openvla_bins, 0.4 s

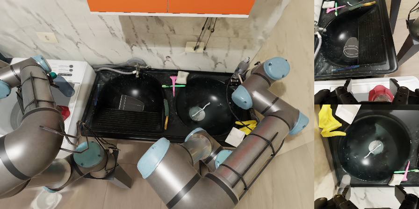R 397 -96 864, 2 7 100, -100 -6 2, 87. L -534 -54 899, 38 34 86, -12 94 -32, 77. Camera 1039, 1 -51 -86

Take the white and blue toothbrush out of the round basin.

128 128 128 128 128 128 254 199 99 173 127 151 188 222
